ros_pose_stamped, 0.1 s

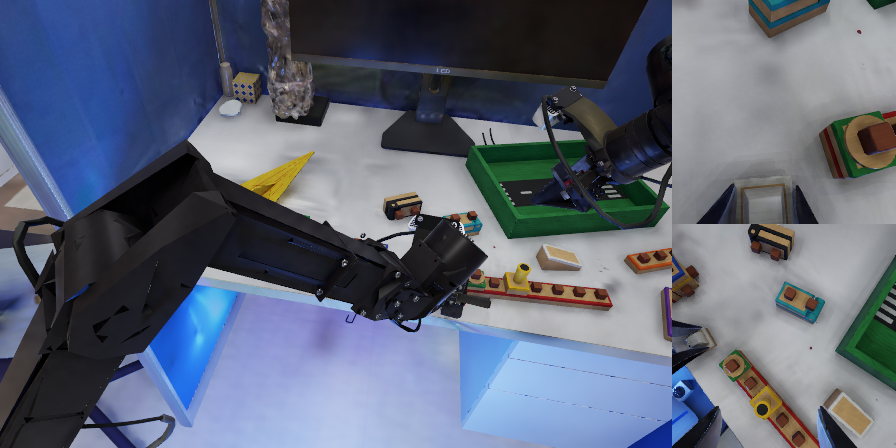R 361 -284 187, 38 36 -85, 66 -75 -2, 53. L 329 -153 23, 63 -37 -68, -39 -91 14, 31. Camera -57 8 536, 71 -2 -71, 0 -100 3
right_pose: {position: {x: 0.3611, y: -0.2836, z: 0.1866}, orientation: {x: -0.902, y: -0.335, z: -0.251, w: 0.106}}
right_gripper: {position: 0.0528}
left_pose: {position: {x: 0.3295, y: -0.1533, z: 0.0225}, orientation: {x: 0.904, y: -0.157, z: 0.371, w: 0.141}}
left_gripper: {position: 0.0311}

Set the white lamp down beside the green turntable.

right_pose: {position: {x: 0.3610, y: -0.2835, z: 0.1866}, orientation: {x: -0.902, y: -0.335, z: -0.251, w: 0.106}}
right_gripper: {position: 0.0537}
left_pose: {position: {x: 0.3297, y: -0.1530, z: 0.0223}, orientation: {x: 0.905, y: -0.156, z: 0.371, w: 0.141}}
left_gripper: {position: 0.0534}
